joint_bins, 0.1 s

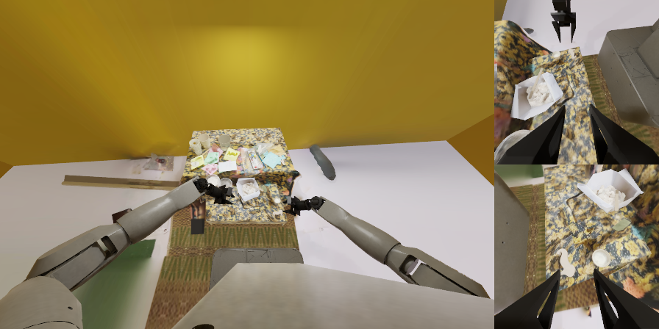R joints -8 -44 49 76 -9 4 41, 413 -184 68, 11 70 -70, 98 -18 -2, 53. L joints 22 51 -59 -88 11 -4 55, 420 145 186, -14 -72 -68, -98 19 0, 39. Torso joints -606. Base. Camera 161 59 969, 54 0 -84, 0 -100 0

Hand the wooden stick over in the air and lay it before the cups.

126 132 128 132 128 115 124 150 128 128 128 128 128 128 128 114 128 128 128 128
